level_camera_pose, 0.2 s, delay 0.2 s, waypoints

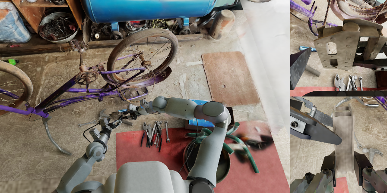R -159 1203 375, -85 52 -10, -4 13 99, 23. L -193 1190 374, 26 51 82, 85 -53 6, 101. Camera 1555, 0 92 40, 100 0 0
R460801344415552490496513599023 L452798344526551582585447506101

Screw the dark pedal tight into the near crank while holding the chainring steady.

R460801344416553490470469590000 L451796338538569562587451502101
